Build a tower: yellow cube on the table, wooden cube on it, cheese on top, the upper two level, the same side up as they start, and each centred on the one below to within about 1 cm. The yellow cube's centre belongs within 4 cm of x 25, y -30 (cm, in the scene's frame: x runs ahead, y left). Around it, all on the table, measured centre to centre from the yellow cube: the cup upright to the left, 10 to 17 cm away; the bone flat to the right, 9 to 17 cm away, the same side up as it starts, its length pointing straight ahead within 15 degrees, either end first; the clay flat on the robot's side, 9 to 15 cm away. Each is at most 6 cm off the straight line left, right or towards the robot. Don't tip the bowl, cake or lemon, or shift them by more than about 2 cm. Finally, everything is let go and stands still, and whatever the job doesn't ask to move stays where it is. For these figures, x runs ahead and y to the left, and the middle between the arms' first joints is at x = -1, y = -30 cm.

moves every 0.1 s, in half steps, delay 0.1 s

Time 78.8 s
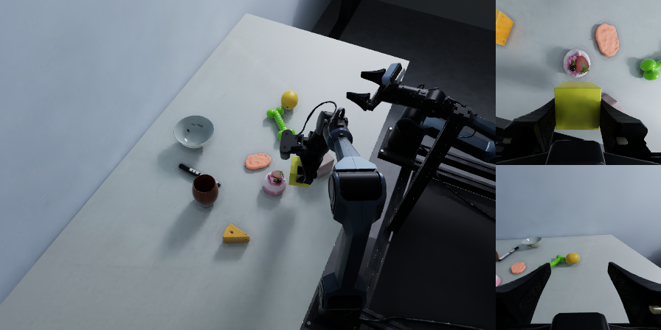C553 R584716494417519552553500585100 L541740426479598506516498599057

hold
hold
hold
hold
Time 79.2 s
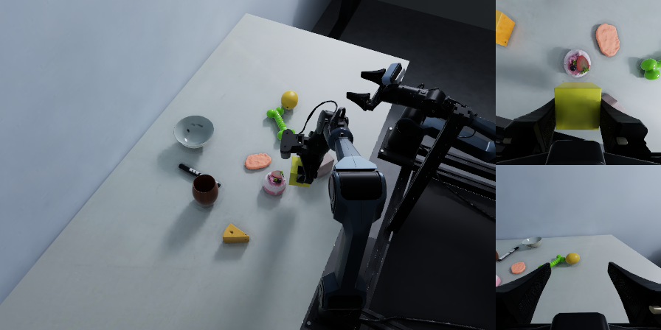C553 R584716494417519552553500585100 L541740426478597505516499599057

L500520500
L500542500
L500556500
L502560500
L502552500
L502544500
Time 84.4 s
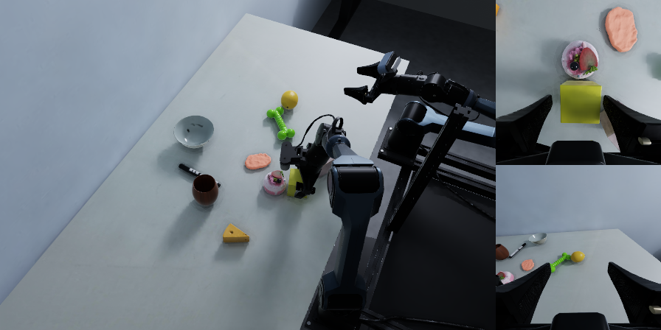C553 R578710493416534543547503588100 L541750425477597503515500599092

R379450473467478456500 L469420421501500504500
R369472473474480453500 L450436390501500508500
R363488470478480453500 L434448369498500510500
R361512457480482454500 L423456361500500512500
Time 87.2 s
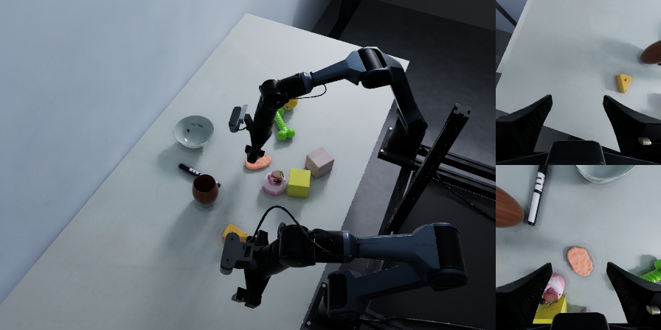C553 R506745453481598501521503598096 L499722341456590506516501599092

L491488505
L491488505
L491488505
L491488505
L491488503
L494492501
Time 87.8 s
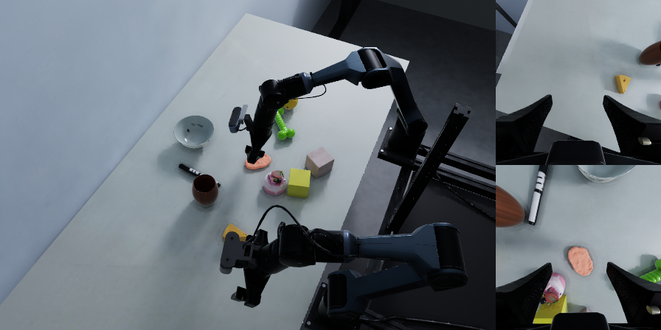C553 R506745452481598501521503598096 L499721341455589507516500599092

L496496501
hold
hold
R498524498501500496500
R496546497501500492500
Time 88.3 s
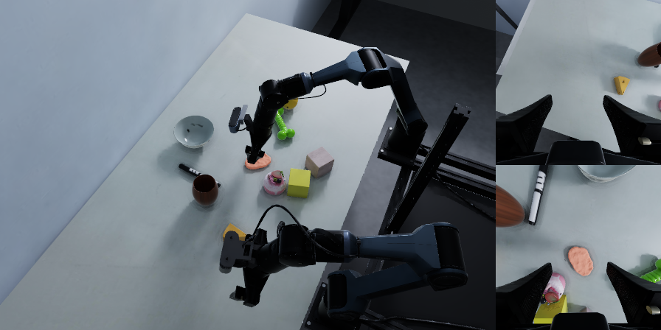C553 R506745452482598501521503598096 L498720342454589507516500599092

R496546497501500492500
R496544497501500494500
R494536499501500496500
R490534498
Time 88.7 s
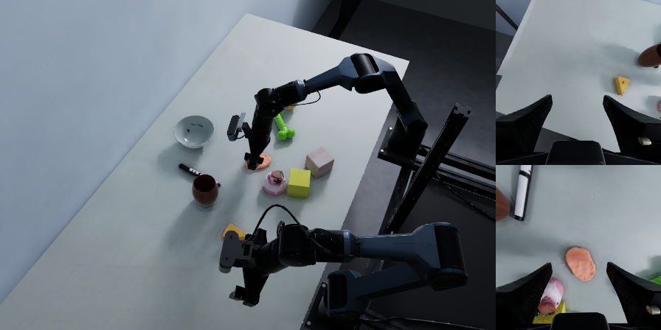C553 R507753452487599501521501598096 L498720342454589507516500599092

R490530498500500498500
R490524498
R490518500
R492516501
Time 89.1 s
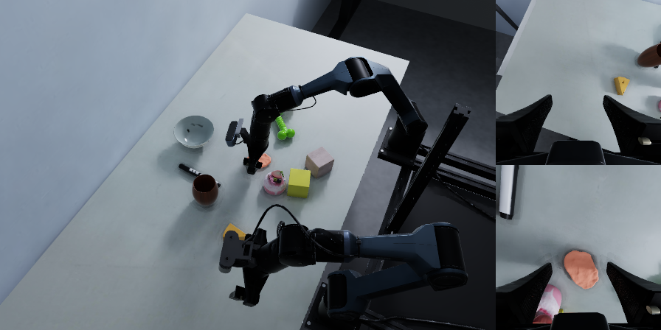C553 R506758452490599502521500598096 L498720342454589507516500599092

R492516501
R492516501
R492516501
R496514501
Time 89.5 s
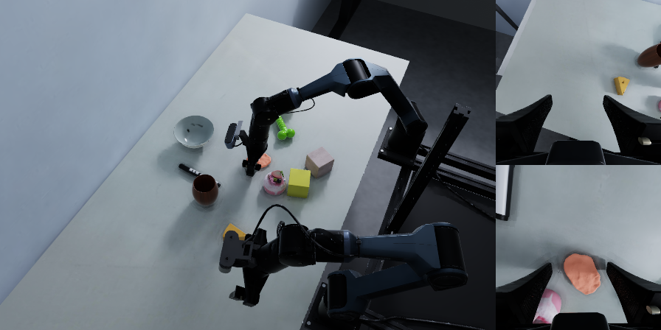C553 R505760451489599502521501598096 L498720342454589507516500599092

R498510502
R498504502
R498504502
R498504502500500502495
R498504502500500502495
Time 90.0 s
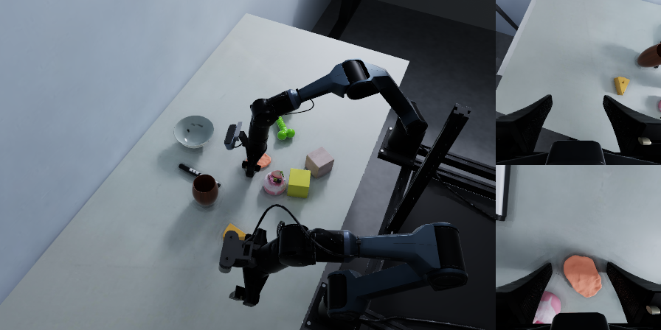C553 R505761451489599502521501598095 L498720342454589507516500599092

R498504502500500502492
R500504502500500500492
R500504502500500500492
R500504502500500500492
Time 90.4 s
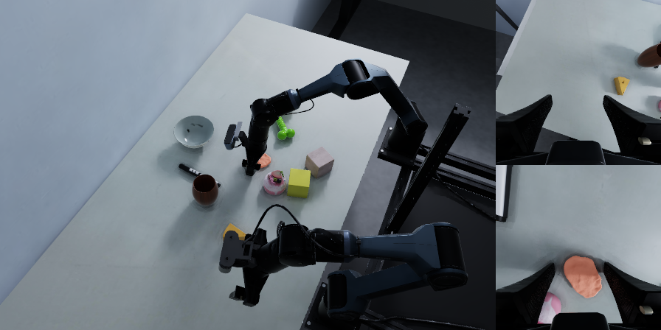C553 R505761451489599502521501598084 L498720342454589507516500599092

R500504502500500500492
R500504502500500500492
R500504500500500500492
R502504500500500500492
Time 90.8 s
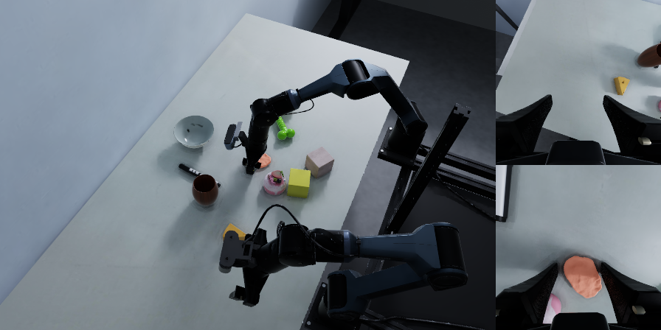C553 R505761451489599502521501598073 L498720342454589507516500599092

R502504500500500500492
R502504500500500500492
R502504500500500500492
R502504500500500500492
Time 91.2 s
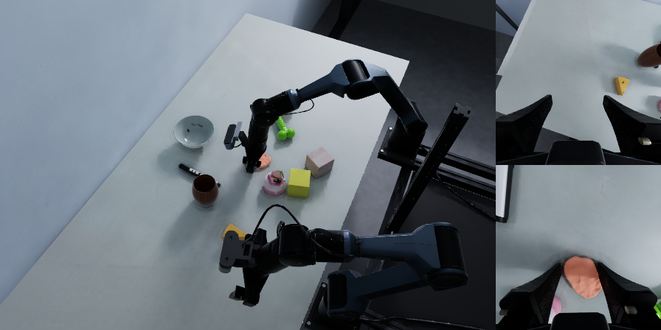C553 R504761451488599501521501598061 L498720342454589507516500599092

R504504501500500500492
R504504501500500498492
R504504501500500498492
R504504501500500498492
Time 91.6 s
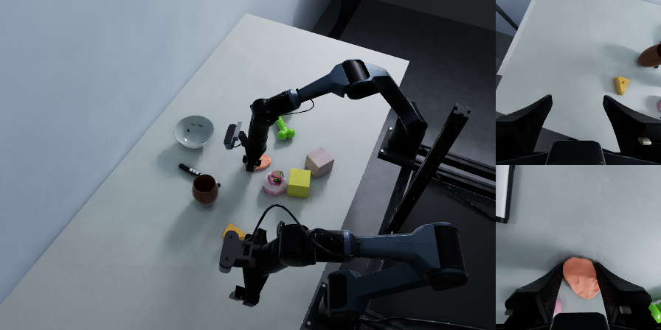C553 R504761451488599501521501598054 L498720342454589507516500599092

R504504501500500498495
R504504501500500498506
R504504503
R504504503
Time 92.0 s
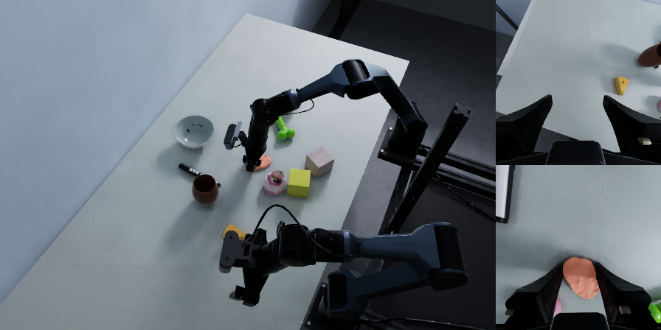C553 R504761451488599501521501598054 L498720342454589507516500599092

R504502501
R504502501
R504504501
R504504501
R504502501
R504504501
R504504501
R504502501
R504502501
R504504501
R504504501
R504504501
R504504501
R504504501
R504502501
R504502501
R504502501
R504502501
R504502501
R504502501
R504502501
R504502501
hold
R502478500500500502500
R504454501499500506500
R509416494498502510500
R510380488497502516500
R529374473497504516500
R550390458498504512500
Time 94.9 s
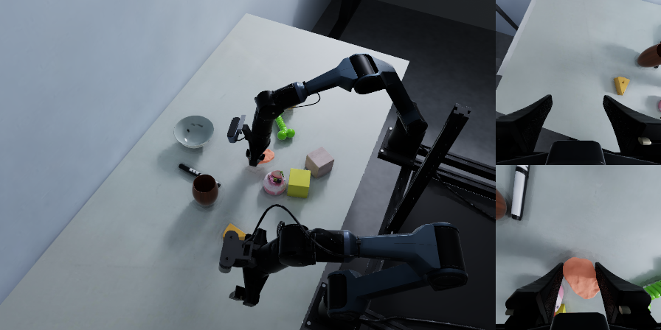C553 R507751451486599501522502598054 L498720342454589507516500599092

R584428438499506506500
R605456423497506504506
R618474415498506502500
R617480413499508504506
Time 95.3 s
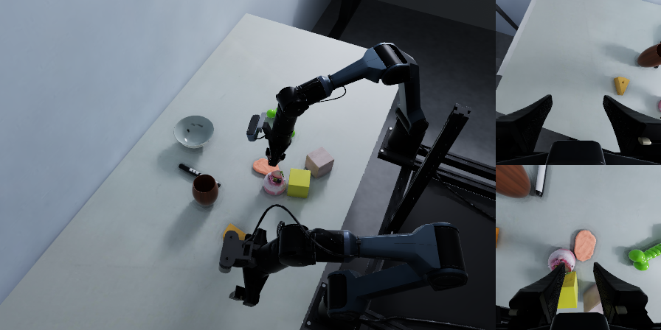C553 R523742440487599500525503597048 L498720342454589507516500599092

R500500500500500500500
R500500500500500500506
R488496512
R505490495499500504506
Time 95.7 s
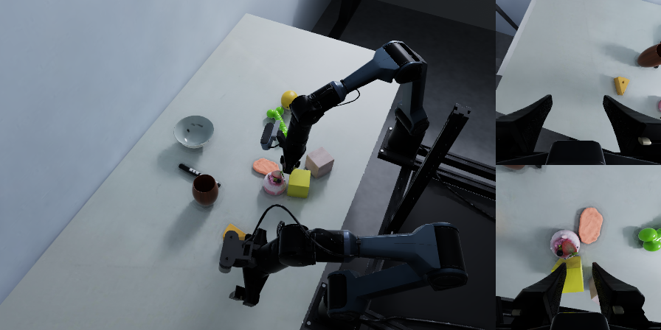C553 R532744436491600501526502596044 L498720342454589507516500599092

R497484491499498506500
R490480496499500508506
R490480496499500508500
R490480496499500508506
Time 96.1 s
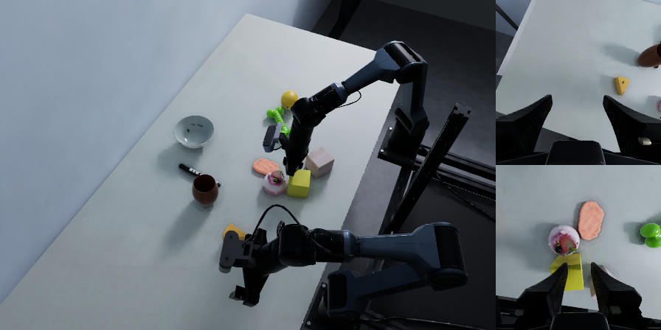C553 R533744435492600501526501597039 L498720342454589507516500599092

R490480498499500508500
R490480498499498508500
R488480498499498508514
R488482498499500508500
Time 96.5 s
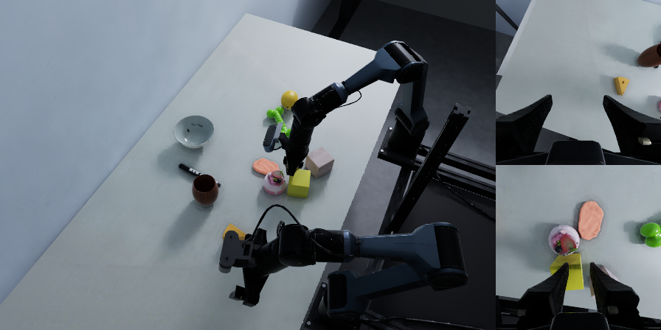C553 R533744435492600501526501596039 L498720342454589507516500599092

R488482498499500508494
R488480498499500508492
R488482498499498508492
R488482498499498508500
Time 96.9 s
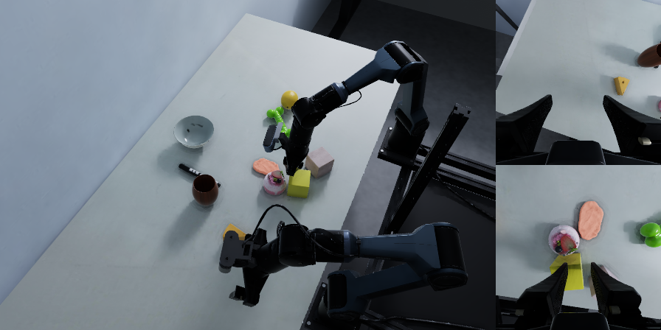C553 R533744435492600501526501596039 L498720342454589507516500599092

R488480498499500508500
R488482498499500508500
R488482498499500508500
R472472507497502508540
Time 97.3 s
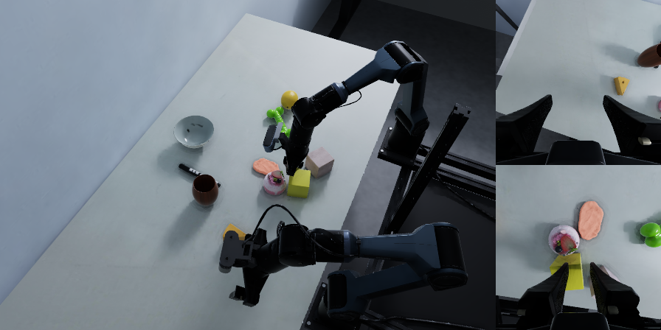C553 R533744435492600501526501596037 L498720342454589507516500599092

R456464519494506509540
R431464537492514511540
R413472554490520510521
R413484554490520508500
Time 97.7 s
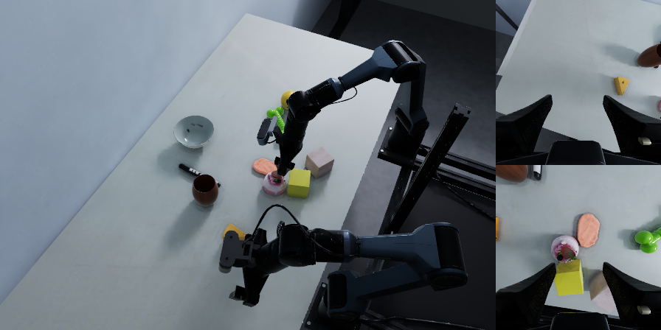C553 R527742439488599499531504595086 L498720342454589507516500599092

R420492549492516509496
R442502532495510507500
R455508523495506507500
R472502511497504506500
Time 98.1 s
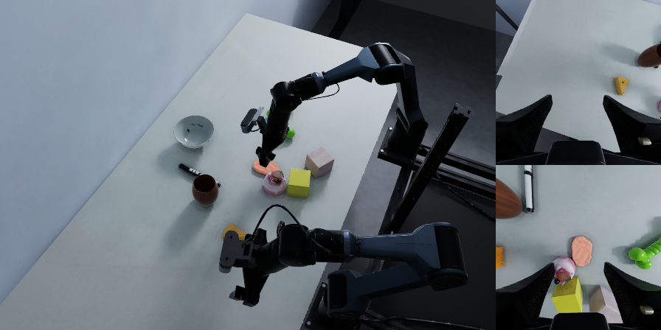C553 R517743446488599497540508591086 L498720342454589507516500599092

R477492504499502508500
R480484500498500510500
R480482500498500510500
R480482500498500510500
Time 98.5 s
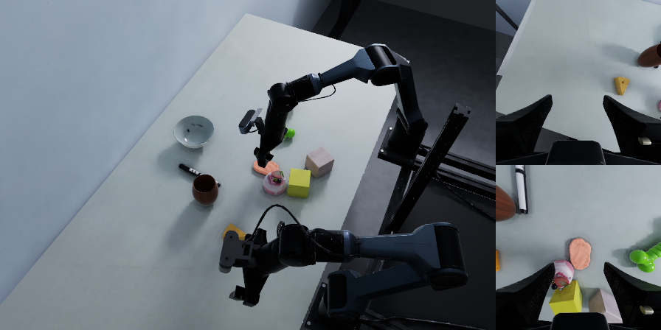C553 R516746447489599497541508591086 L498720342454589507516500599092

R482482501498500510500
R482482501499500508500
R482482501499500508500
R482482501499500508500
R484482501499500508500
R484482501499500508500
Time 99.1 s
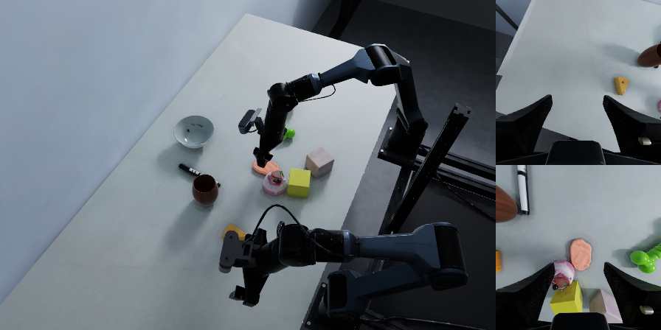C553 R516745447488599496541508591086 L498720342454589507516500599092

R484482501499500508500
R484482501499500508500
R484482501499500508500
R486484502499500508500
R490488500
R494490499
R496492499
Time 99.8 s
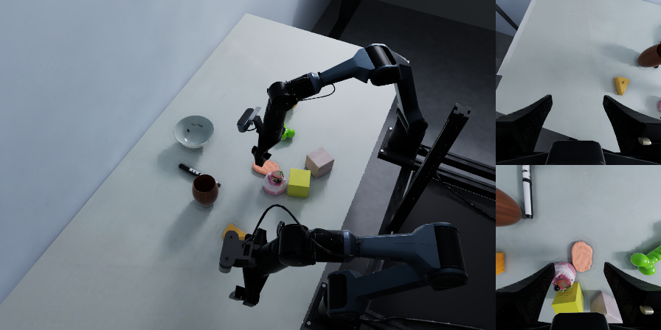C553 R515744447486599496541510591086 L498720342454589507516500599092

R498492500
R496492499
R498492500
R498492500
R498492500
R498492500
R498492500
R498492500
R498496500
hold
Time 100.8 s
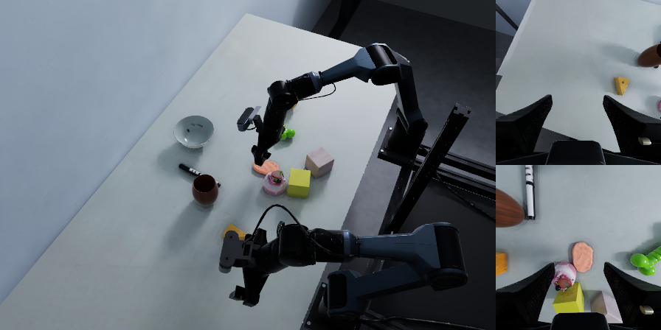C553 R514744447485599496541510591086 L498720342454589507516500599092

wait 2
R499524506503500494500
R496546510504498490500
R496546510504500490500
R499552508504500487500
R499548506504500489500
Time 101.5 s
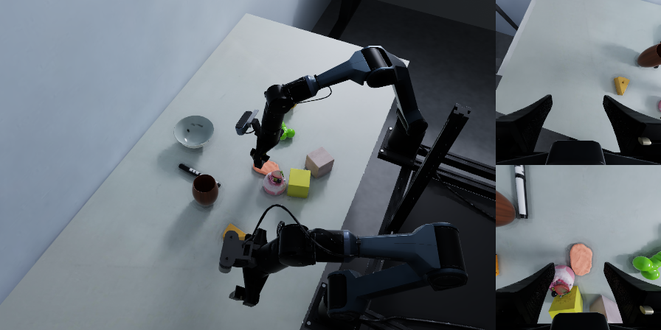C553 R514748448488599496541508591086 L498720342454589507516500599092

R501546504504498487500
R505542505504498487500
R505534505504498489500
R505528505504500490500
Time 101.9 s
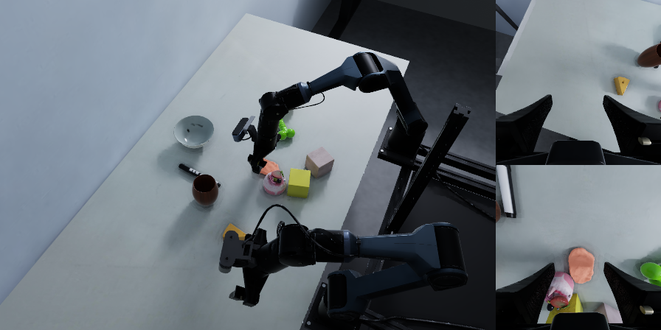C553 R513754448492600497541506591086 L498720342454589507516500599092

R505526505504500490500
R507526505504500490500
R507526505504500490500
R507526505504500490500
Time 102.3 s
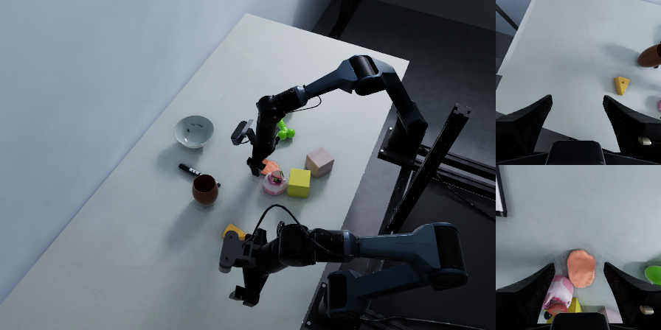C553 R512757448495600498541504591086 L498720342454589507516500599092

R507520505504500490500
R507514505503500492500
R507510505503500494500
R507510505
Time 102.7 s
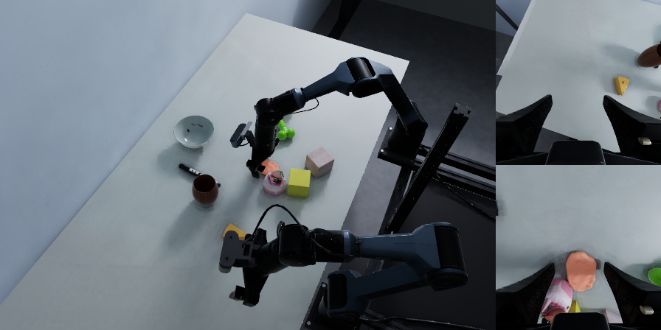C553 R513759448497600498541503591086 L498720342454589507516500599092

R507508505503500494495
R507508505503500494495
R507510505503500494492
R507510505503500496492
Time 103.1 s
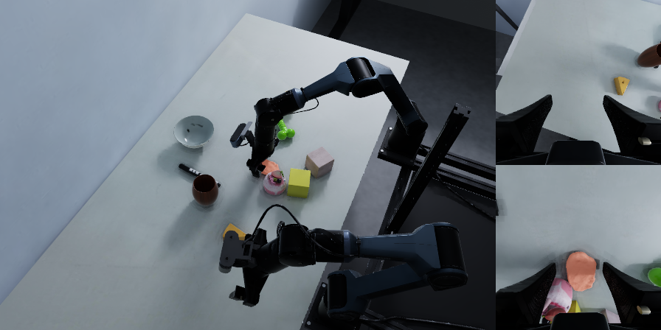C553 R512759448497600498541503591080 L498720342454589507516500599092

R507510505503500496492
R507510505503500494492
R509510506503500494492
R509510506503500494492
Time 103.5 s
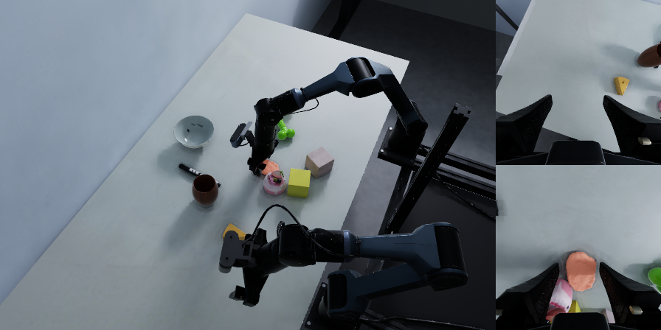C553 R513759448497600498541503591069 L498720342454589507516500599092

R507510505503500496492
R507510505503500494492
R509510506503500494492
R509510506503500494492
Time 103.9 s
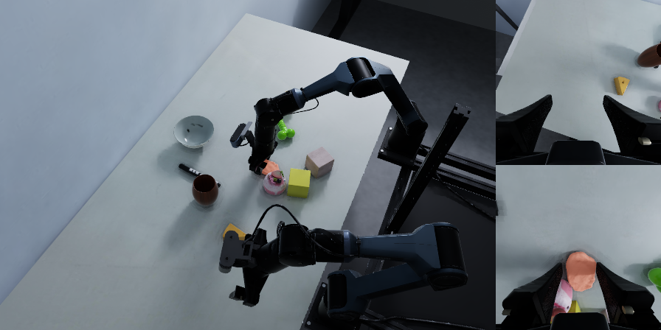C553 R513759448497600498541503591057 L498720342454589507516500599092

R507508505503500496492
R507508505503500496492
R507510505503500494492
R509510506503500494492
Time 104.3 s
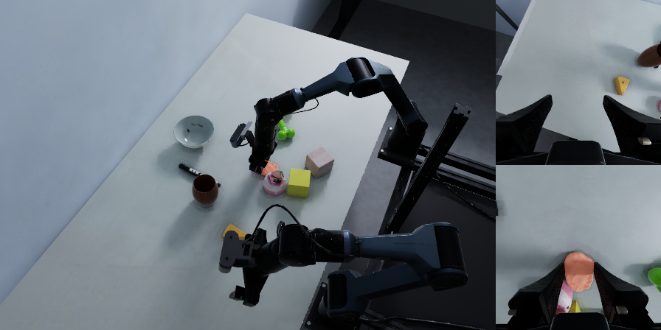C553 R512759448497600498541503591050 L498720342454589507516500599092

R509508506503500494495
R507508505503500496506
R507510505
R507510505
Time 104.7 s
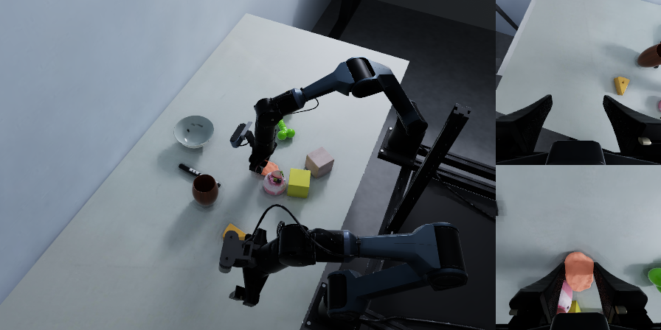C553 R513759448497600498541503591049 L498720342454589507516500599092

R509510506
R509510506503500494500
R509510506503500494500
R509508506
R507508505
R507508505
R507508505
R507508505
R507508505
R507508505
R505508505
R505508505
R505508505
R505508505
R506508503
R506506503
R506506503
R506506503
R506506503
R506506503
R504506503
R504506503
R504506503
R504482503499500504500
R504458503498500510500
R509418497497502518500
R506378491493504527500
R519366475491504529500
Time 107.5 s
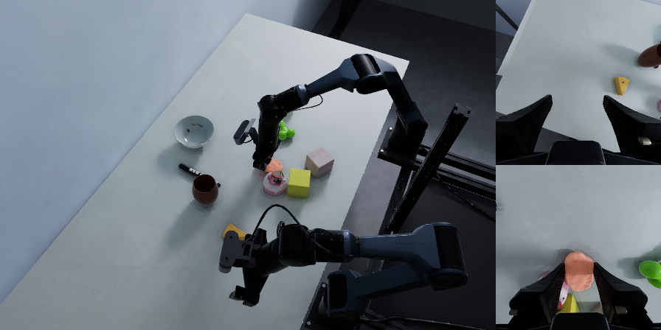C553 R515755449496600499541503591049 L498720342454589507516500599092

R535372462491504527500
R569410441491504515500
R592442425493504507500
R613468412492506499500
